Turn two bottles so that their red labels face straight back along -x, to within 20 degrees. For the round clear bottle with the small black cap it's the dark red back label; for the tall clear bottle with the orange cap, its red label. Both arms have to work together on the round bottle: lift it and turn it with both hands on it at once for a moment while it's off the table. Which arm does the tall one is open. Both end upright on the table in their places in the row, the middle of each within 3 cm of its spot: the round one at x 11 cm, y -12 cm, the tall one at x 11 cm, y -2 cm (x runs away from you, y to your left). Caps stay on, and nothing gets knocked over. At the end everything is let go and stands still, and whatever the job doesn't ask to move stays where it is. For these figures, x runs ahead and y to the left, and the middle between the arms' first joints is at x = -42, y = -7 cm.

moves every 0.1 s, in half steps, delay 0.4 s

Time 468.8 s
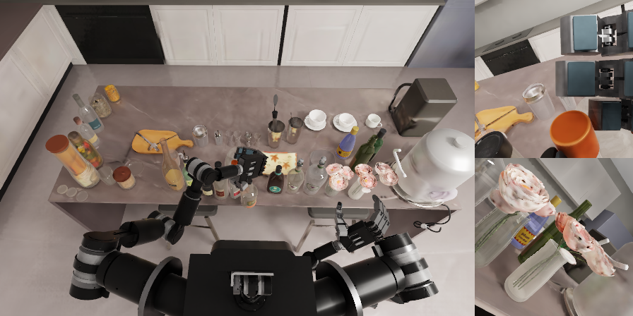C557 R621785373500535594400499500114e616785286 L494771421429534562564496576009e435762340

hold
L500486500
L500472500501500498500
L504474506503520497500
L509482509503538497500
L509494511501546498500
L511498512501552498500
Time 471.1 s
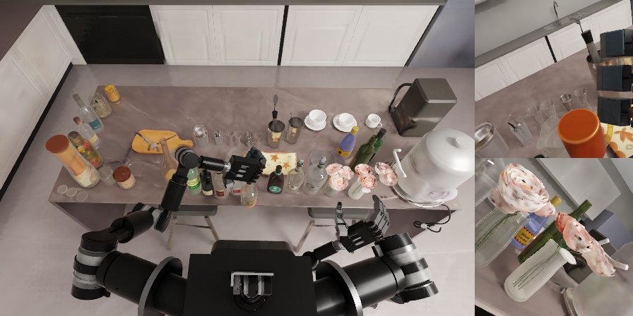C557 R621785373500535594400499500114e616785286 L497771424468535588593493537067e422761350

hold
hold
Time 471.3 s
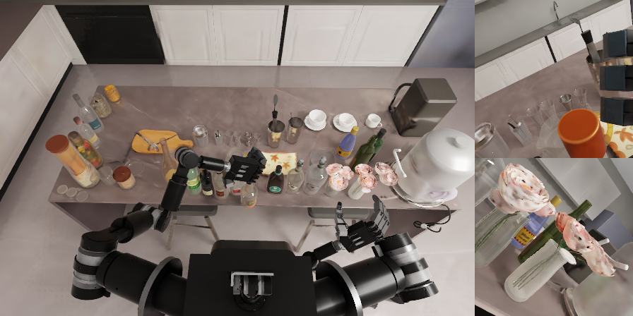C557 R621785373500535594400499500114e616785286 L497771424468535588593493537068e422761350

L500498487
L498496474
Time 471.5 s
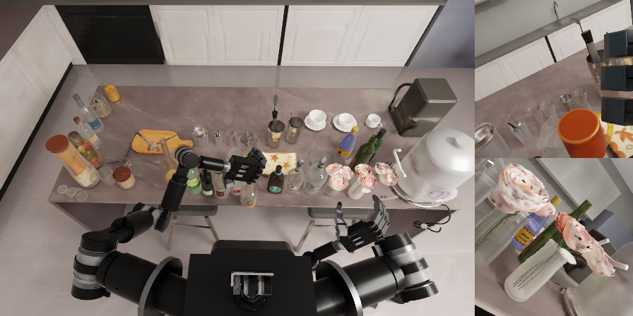C557 R621785373500535594400499500114e616785286 L497771424468535588593493537068e422761350

L509492453
L523490436
L530506422506520506500
L532520411511538512500
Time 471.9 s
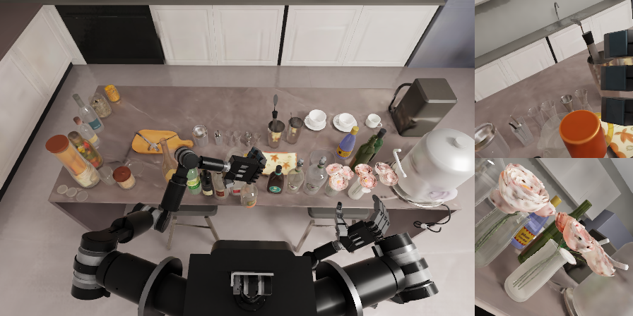C557 R621785373500535594400499500114e616785286 L497770423467534588592492537068e422761350

L526534416512550515500
L522538427516554514500
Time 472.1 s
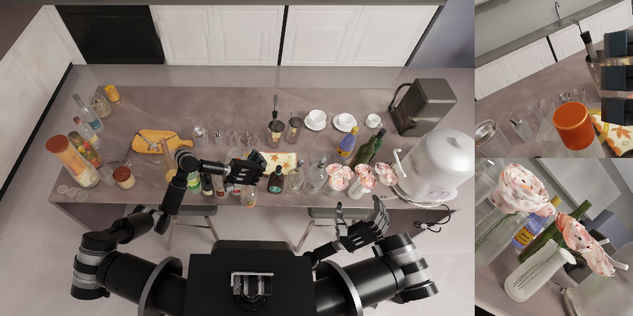C557 R621785373500535594400499500114e616785286 L498769418467535588592492538068e422763348

L521550444515546511500
L523560457512540508500
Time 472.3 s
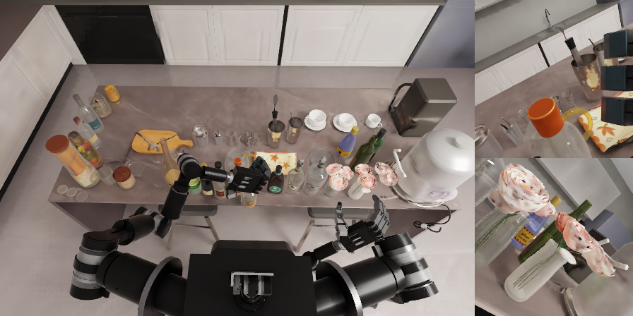C557 R621785373500535594400499500114e616785286 L502770409475531592596494528068e422764346

L518558483506522506500
L514550503
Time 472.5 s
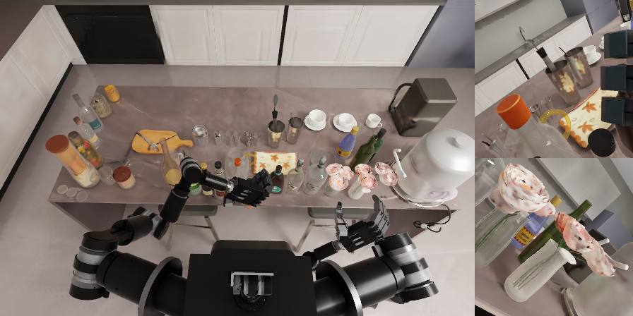C557 R621785373500535594400499500114e616785286 L505773401492524597600498509068e419766345

L508528507
L502508501e507504492
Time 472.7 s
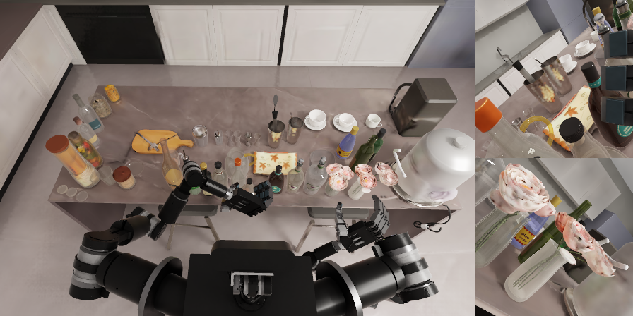C557 R621785373500535594400499500114e616785286 L507779395508518598600502492068e416767344

Le506504494
hold
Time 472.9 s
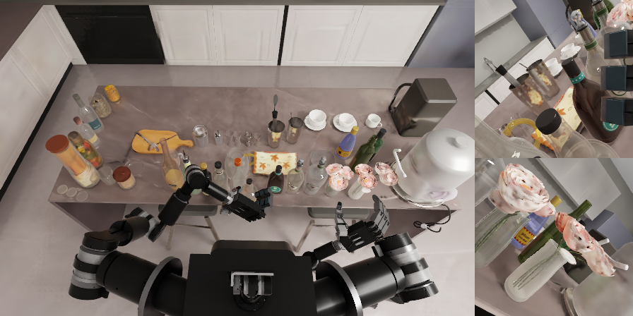C557 R621785373500535594400499500114e616785286 L509785394514517598599504486068e415768343

hold
hold
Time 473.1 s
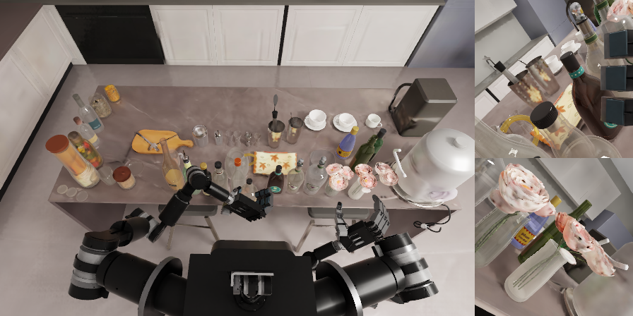C557 R621785373500535594400499500114e616785286 L509787395513517598599505486068e416768343

L503504516
L506506532
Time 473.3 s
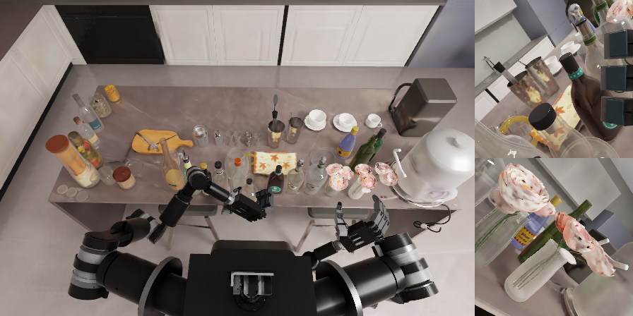C557 R621785373500535594400499500114e616785286 L509787395513517598599504486068e416769342

L505510542
L508510547
L506508538
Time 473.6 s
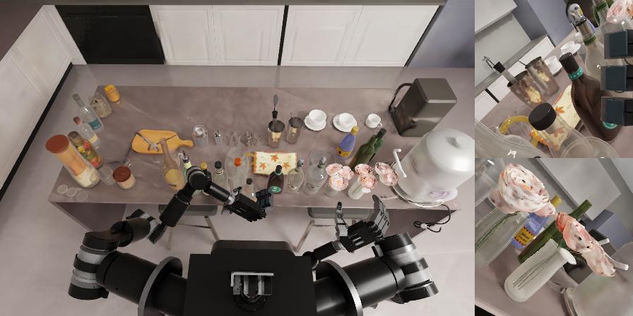C557 R621785373500535594400499500114e616785286 L509787395513517598599505486068e416768342

L505504529
L503502516
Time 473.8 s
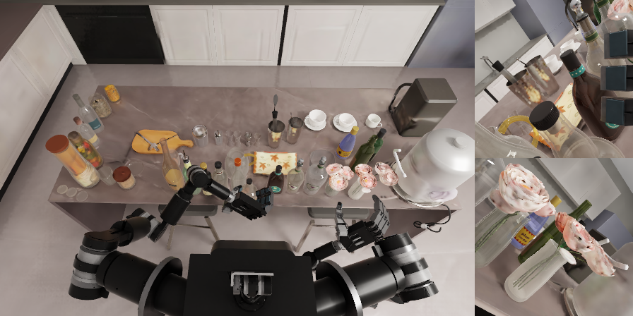C557 R621785373500535594400499500114e616785286 L510789398514517598599505485068e417767344

L501500504
hold
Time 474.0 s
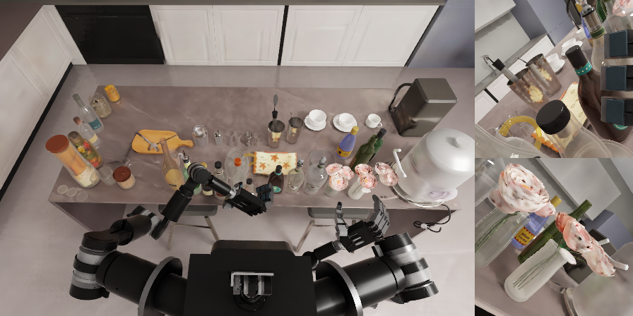C557 R621785373500535594400499500114e616785286 L511790403513517598599505486068e418766345

hold
L500500500498500499460
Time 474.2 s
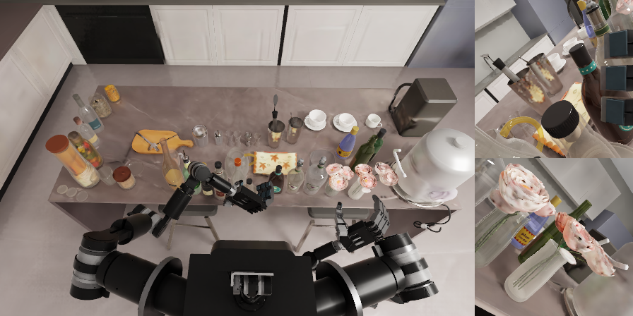C557 R621785373500535594400499500114e616785286 L511790406513517598599505486068e419765346

L502500501500500500460
L500500500500500500478
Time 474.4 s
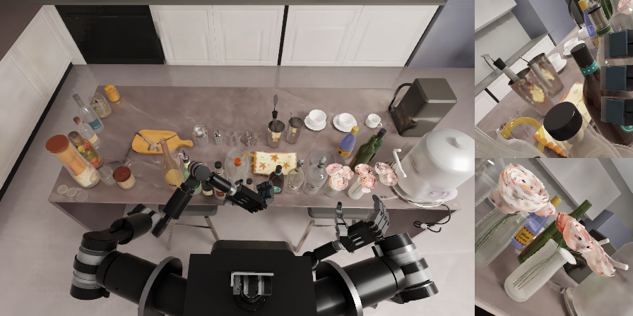C557 R621785373500535594400499500114e616785286 L511790406513517598599505486068e419764347

L500500500500500500473
hold
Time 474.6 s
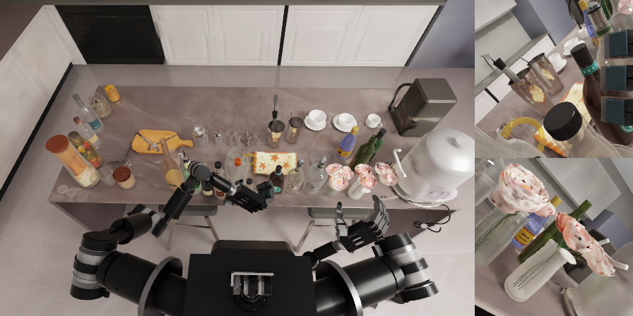C557 R621785373500535594400499500114e616785286 L511790406513518598599505486047e419764347

hold
hold
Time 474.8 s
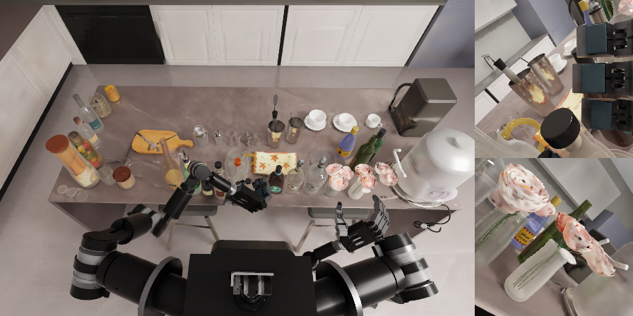C557 R621785373500535594400499500114e616785286 L511790406513517598599504486014e419764347

hold
hold
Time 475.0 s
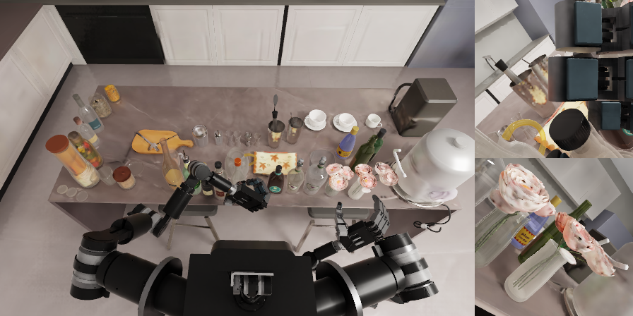C557 R621785373500535594400499500114e616785286 L511789407513517598599504486000e419764347

hold
hold
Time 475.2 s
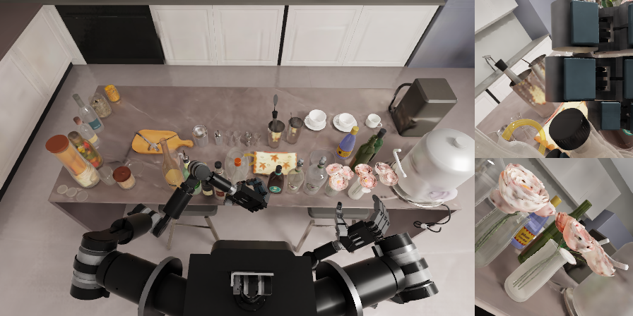C557 R621785373500535594400499500114e616785286 L511789407513517598599504486000e419764347

R491498482502484501500 L500486500
R481498462502470501500 L500470500
R475498443503456499500 L508458482501496498500
R467496434503444499500 L518452464501492498500
R459500434503440499500 L527452444501488498500
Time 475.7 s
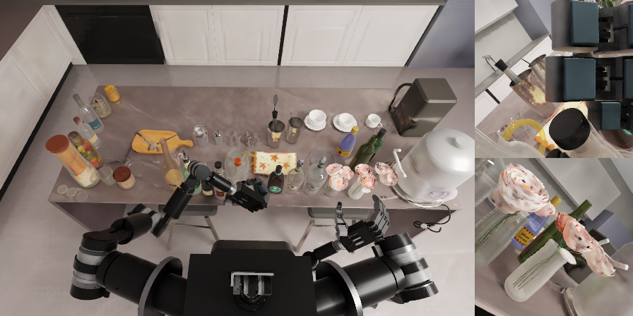C557 R621785372497535594400499498114e617784284 L511789406513517598599504486000e419764347

R451502437504438501500 L532454429502486501500
R432504452503438503500 L537454422503480499500
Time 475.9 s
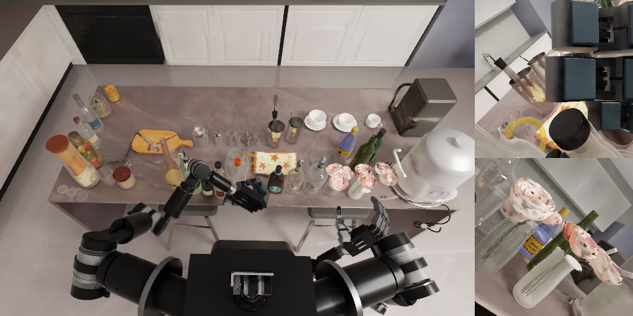C557 R618784368485533593401499485114e624783279 L511787405512519598599505487000e420764347

R415508463501438503500 L536452423503474499500
R396512476501440503500 L536450423503468499500
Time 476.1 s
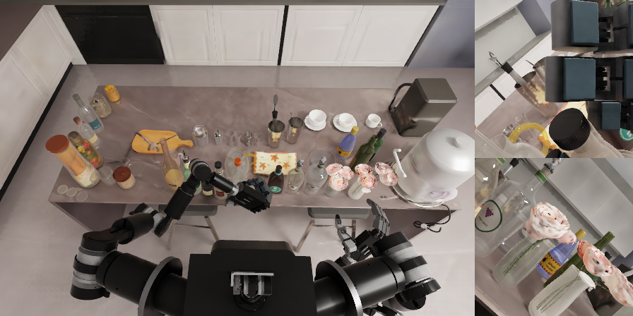C557 R614784361465532588407499464114e633780272 L513781401507519598600505492000e422764346

R387514486501442504500 L533448425503464499500
R379514498501458504500 L532452430503466499500
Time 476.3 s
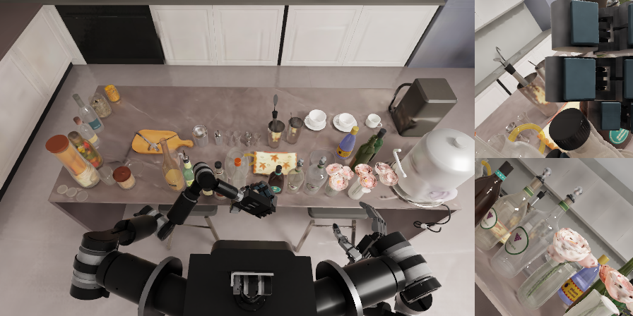C557 R608784354446530578418499443114e641776269 L516777393501519598600505498000e426765342

R375514507499474504500 L529456438503470499500
R370512511497484503500 L521466454503476499500
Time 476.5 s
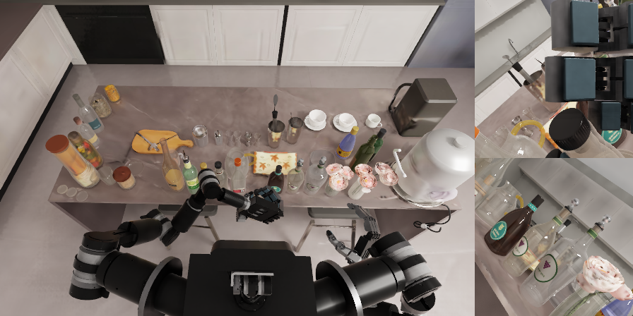C557 R598785351429528564433498426114e645775269 L519773384490519598599505509000e432765337

R370514516497490503500 L518474464502482501500e530474497
R383512516497492503500 L510486482500490500500e510480522
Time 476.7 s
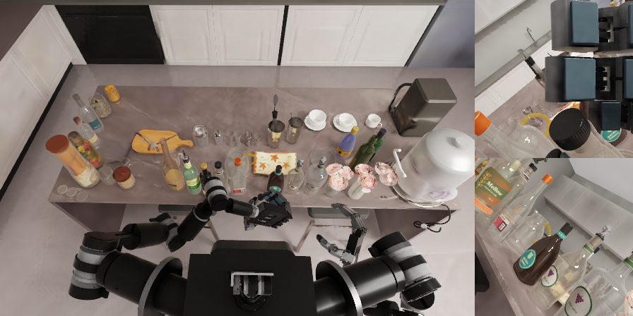C557 R586787350417527549448498414114e645776272 L523768376476519595597505523000e440763331

R396510514497494503500e411516500 L504490499
R419508509e427510497 L501496503
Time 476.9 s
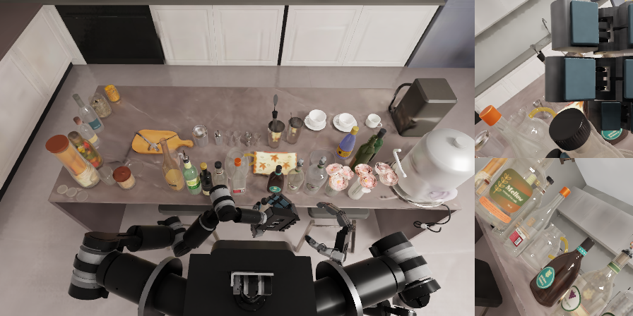C557 R573788351413526542456496410114e639779275 L525764371466518592594505533000e446761327

R435506506497498501500
R467502504 Le492494523
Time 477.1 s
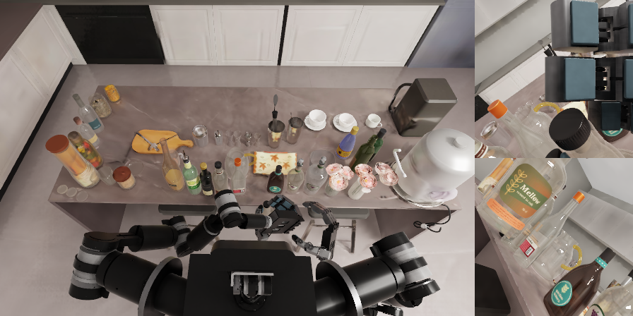C557 R560790353412526539459495409114e630782277 L527763367461519590592505539000e449759326

R491500501 Le492494525
hold
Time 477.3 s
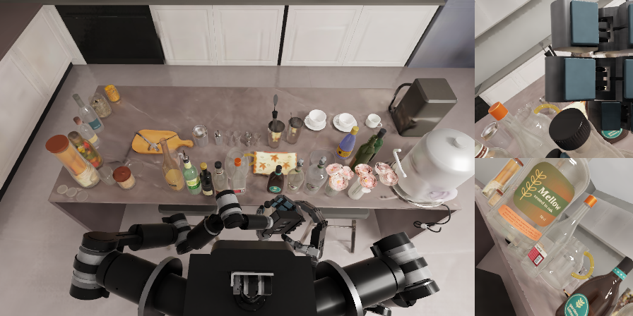C557 R550791354411526537461494408114e621783277 L527762367461519590592505539000e449758328

hold
hold
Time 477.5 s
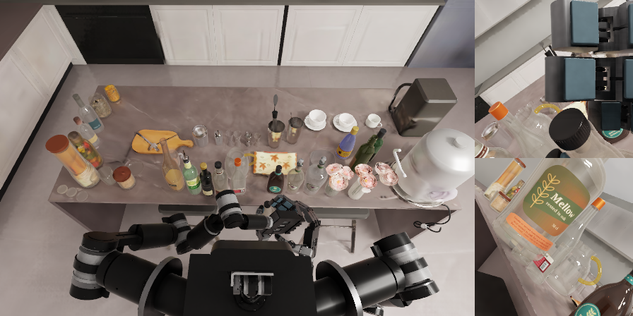C557 R544791354410525536461493408114e616784278 L527762367460519590592505539000e448758328

hold
hold
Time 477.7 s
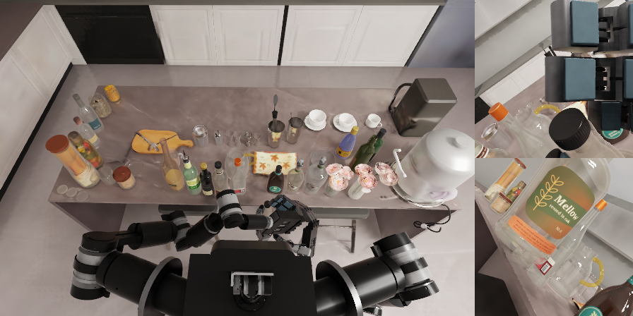C557 R543791354410525536461493408114e615784278 L527762367461518590592505539000e448757330

hold
hold
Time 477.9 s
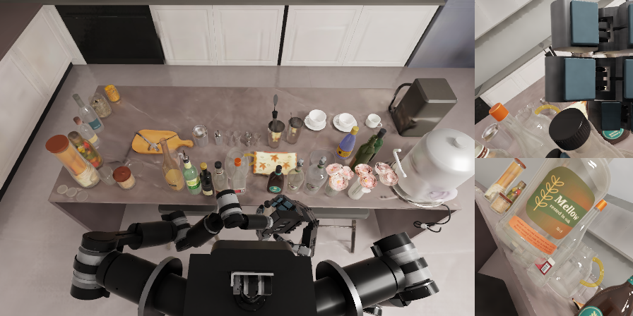C557 R543791354410525536461493408114e615784278 L527762367461518590592505539000e448757330

hold
R475500511
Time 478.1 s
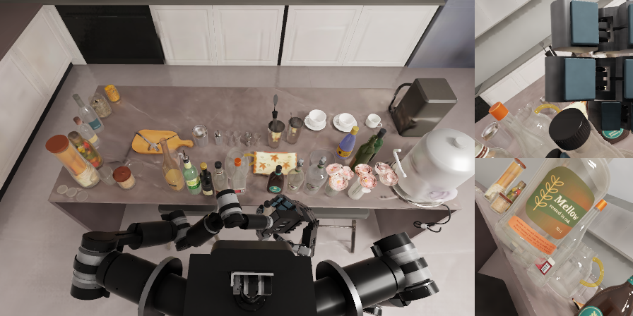C557 R543791354410525536461493408114e615784278 L527762367461519590592505539000e448757330

R451500522
R439498526
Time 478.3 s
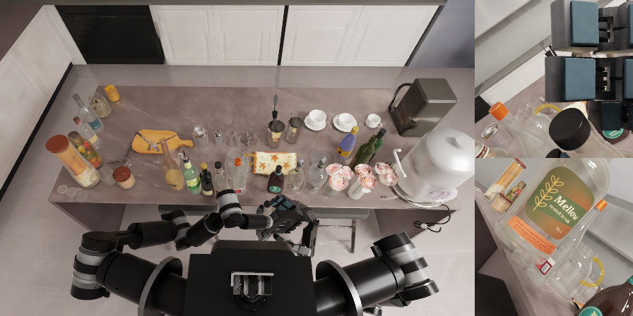C557 R543791354410525536461493408114e615784278 L527762367461518590592505539000e448757331

R439496524
R451496520
R464498513
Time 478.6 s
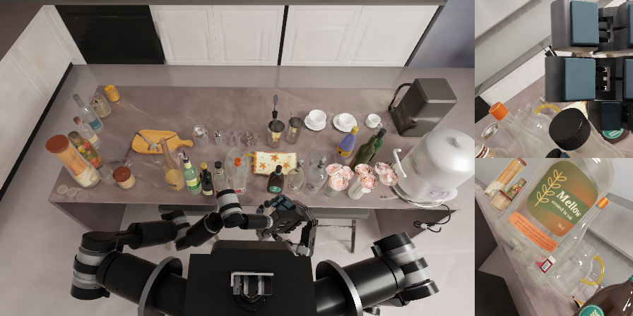C557 R541792356411526536461493408114e613784279 L527762367461519590592505539000e448757331

R481500506
R493498502
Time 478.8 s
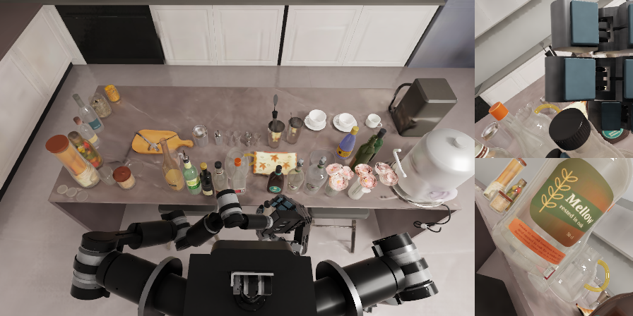C557 R534792359410526536461493408114e607785281 L527762367461519590592505539000e448757331

hold
hold
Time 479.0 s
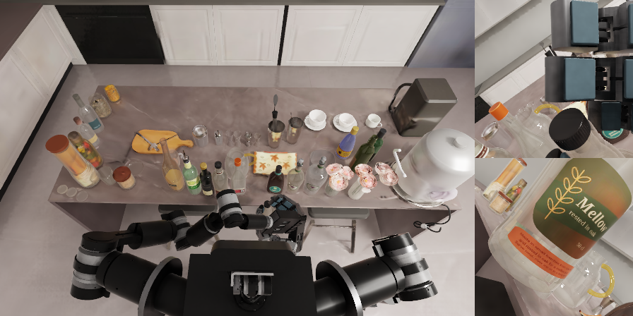C557 R530791361410526536461493408114e602784283 L527762367461519590592505539000e448757331

R501500503500500500460
R501498504500500500460
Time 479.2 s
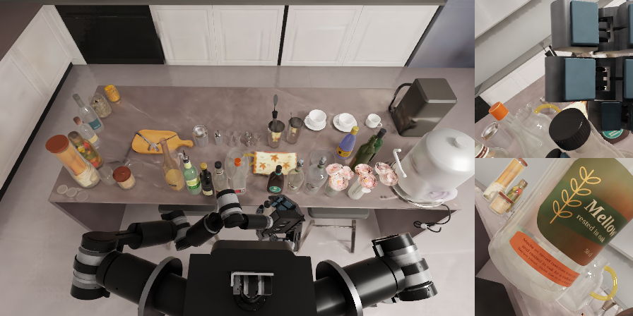C557 R528791361410526536461493408114e600784283 L527762367461519590592505539000e448757331

R503498505500500500474
R504498508500500500467 Le491490527
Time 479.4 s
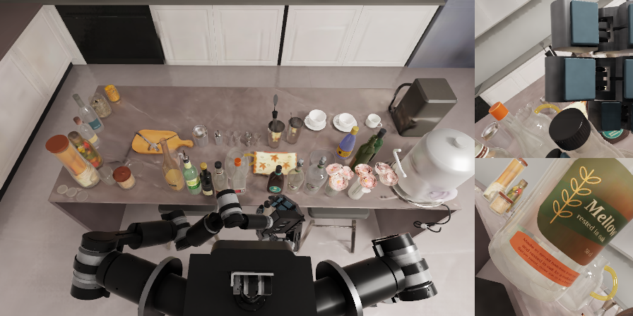C557 R528791361410526536461493408114e600784283 L527762367461519590592505539000e448757331

R503498509 Le489488532
R504498508 L501496504
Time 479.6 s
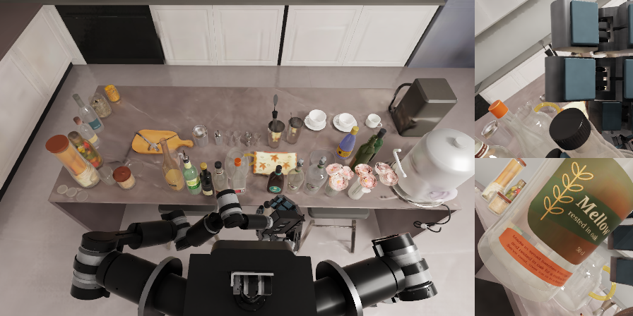C557 R528791361410525536461493408074e600784284 L527762367461519590592505539000e448757331

R504498506
R503498505
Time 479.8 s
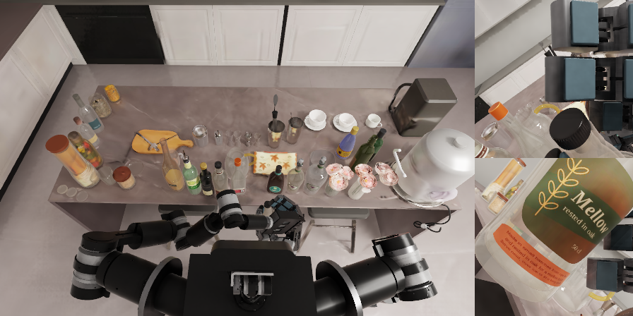C557 R528791362410525536461493408047e600784284 L527762367461519590592505539000e447757331

Le492490523
Le493492521
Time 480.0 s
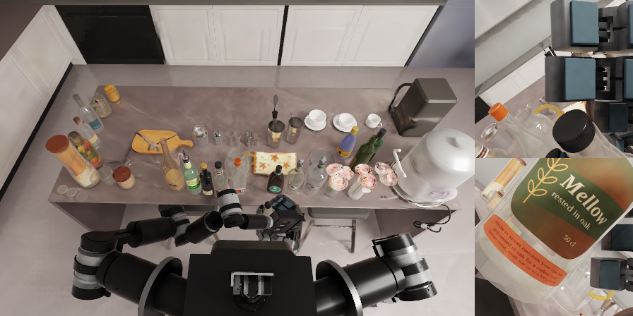C557 R528791363410526536461493408044e601784284 L527762367461518590592505539000e447756334

R502500501500494500500 L498500499500494500500
R502500501500488500500 L498502499500488500500
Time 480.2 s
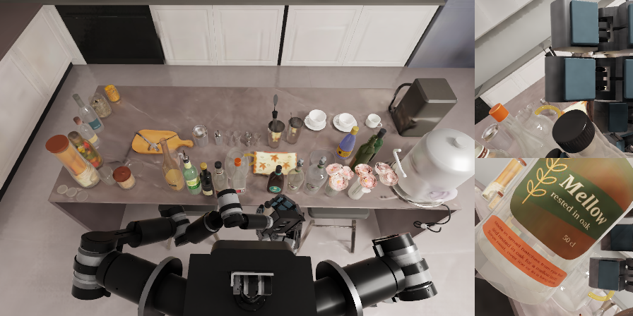C557 R528791363410526536461493408044e601784284 L527762367461518590592505539000e447756334

R503502503500478500500 L498500499502478501500
R503500505500470500500 L498500499500470500500e525474500
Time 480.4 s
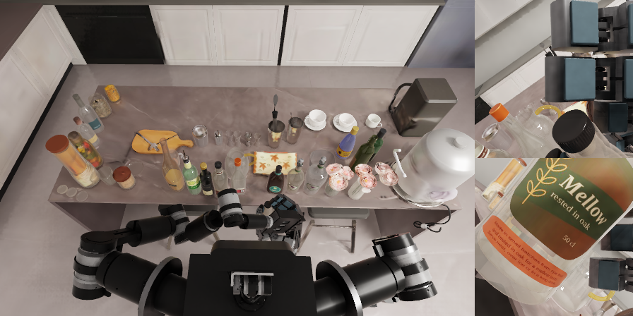C557 R528791363410526535462493408044e601785284 L527762368461518590592505539000e446755336

R504502506501468498500e565500515 L497498501500468500500e527470503
R505502504501468498500e558498515 L497496503502468501500
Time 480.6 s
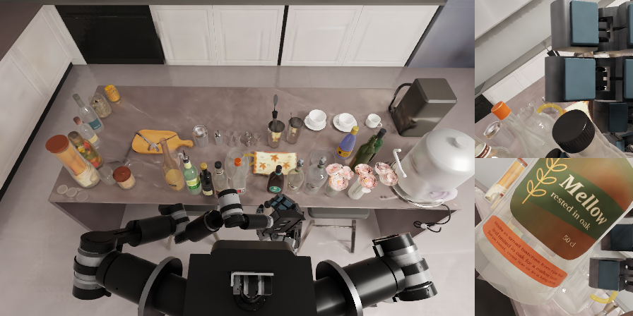C557 R528790363409526533464493407044e604785285 L527762368458518589591505542000e447755335

R503502503501476498500 L500496500502476501500
R503502503501484498500 L500496500502484501500
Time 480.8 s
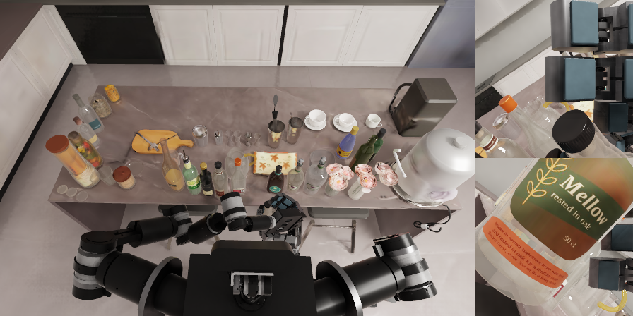C557 R528791363406526524473492404044e609785286 L526762367450518584586505550000e449753334

R501500503500492500500 L500498500501492498500e504484514
Le497488520
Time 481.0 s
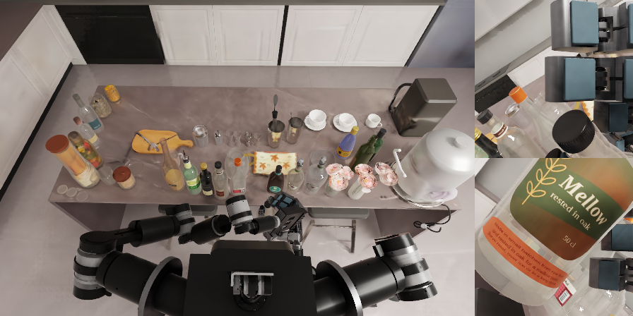C557 R528791364404526512485492401044e615785288 L526762368440518578580505560000e452751333

hold
hold
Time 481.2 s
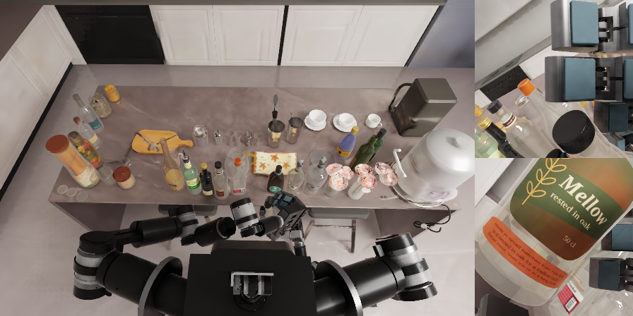C557 R529791364404526505493493400044e619785290 L526762367434518573575505566000e455749332

hold
hold
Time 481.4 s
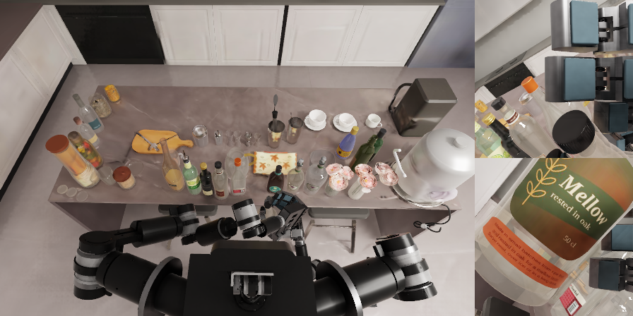C557 R529791364403526503495493400044e621785291 L526762367432518571573505568000e455748332

L499500502500500500540
L500502500500500500540
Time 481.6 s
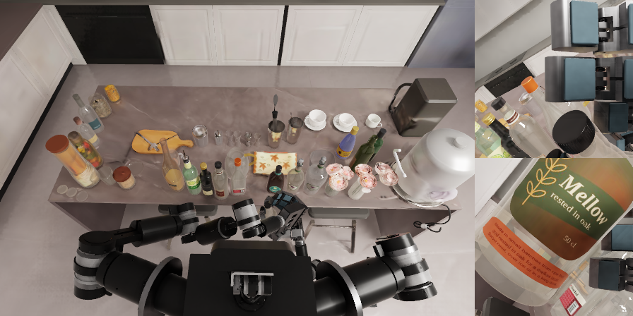C557 R529791364403526503495493400044e621785291 L526762367432518571573505568000e455747333

L500500500500500500540
L500500500500500500527
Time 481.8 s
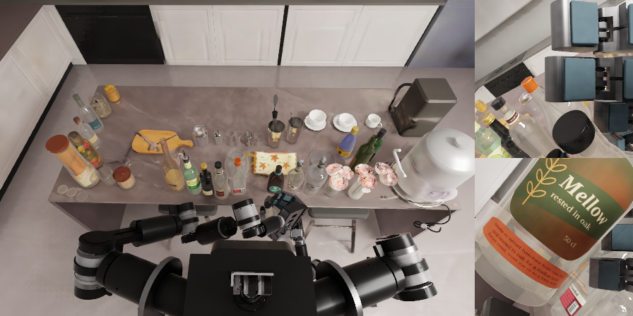C557 R529791364403526503495493400044e621785291 L526762367432518571573505568000e455747333

L500500500500500500511
hold
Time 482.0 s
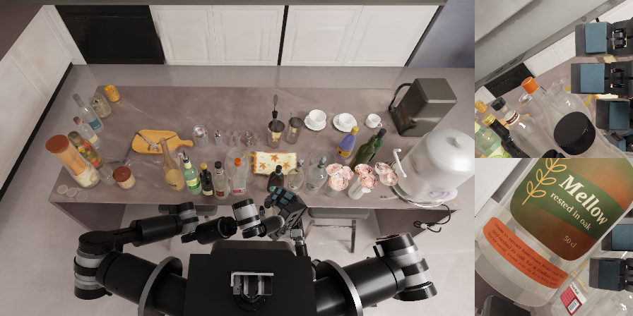C557 R529791364404527503495493400044e621785291 L526762367432518572573505568034e455747333

hold
hold
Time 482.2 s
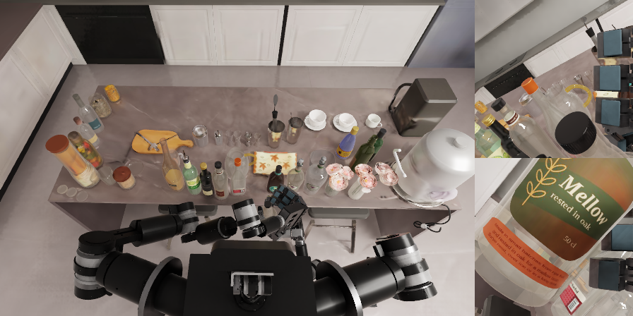C557 R529791364404526503495492400044e621785291 L526761367433518572573504568064e455747334

hold
L503500486500504500500
